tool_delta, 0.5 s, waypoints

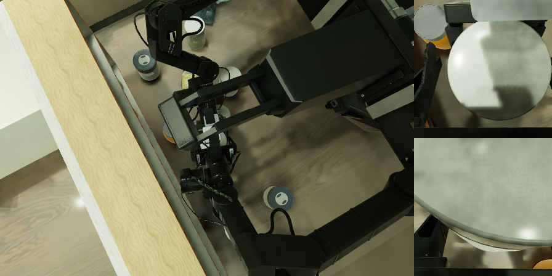R 19 864 136, 14 51 -85, -99 1 -16, 82. L 14 798 130, -11 76 64, 99 0 16, 101. Camera 1055, 0 98 18, 100 0 0

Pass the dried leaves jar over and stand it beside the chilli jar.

R470521463494512502477 L452507462507500495501
